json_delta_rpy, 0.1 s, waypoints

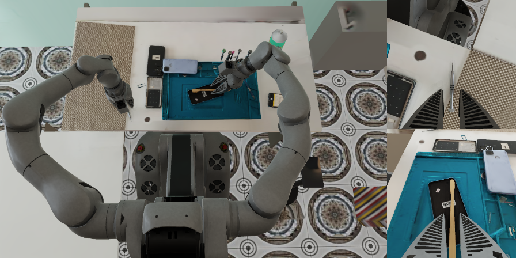R 582 -158 30, -4 56 -83, 100 6 0, 27. L 498 243 30, 0 0 -100, -33 94 0, 32. Camera -6 -43 1244, 31 -1 -95, -2 -100 1

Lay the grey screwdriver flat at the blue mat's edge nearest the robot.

{"right": {"position": {"x": 0.1, "y": -0.1, "z": -0.1}, "rotation": {"roll": 0.1, "pitch": -0.1, "yaw": -0.1}}, "left": {"position": {"x": 0.2, "y": 2.0, "z": -6.7}, "rotation": {"roll": -0.1, "pitch": 0.0, "yaw": 0.5}, "grip": 0.26}}
